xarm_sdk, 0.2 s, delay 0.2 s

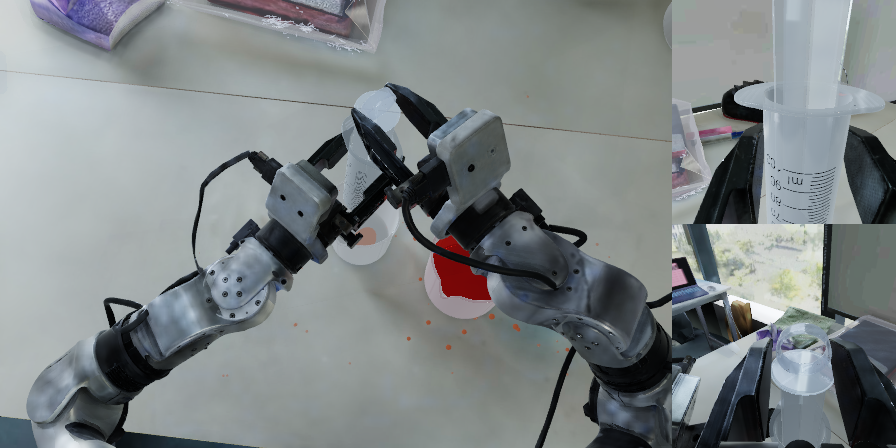R 362 -15 322, 74 67 -2, 67 -74 -6, 29. L 365 -16 228, 77 -63 6, -64 -77 0, 38. Camera 80 1 925, 29 2 -96, 6 -100 0
right.set_servo_cartesian([362.2, -15.2, 321.9, -107.1, -86.3, -30.6])
right.set_gripper_position(297)
left.set_servo_cartesian([364.9, -16.2, 227.7, 2.6, -86.4, 138.0])
left.set_gripper_position(394)

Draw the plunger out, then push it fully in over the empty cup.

right.set_servo_cartesian([362.5, -13.5, 311.9, -117.0, -86.0, -20.6])
right.set_gripper_position(0)
left.set_servo_cartesian([363.3, -17.1, 236.0, -0.2, -84.7, 140.2])
left.set_gripper_position(289)
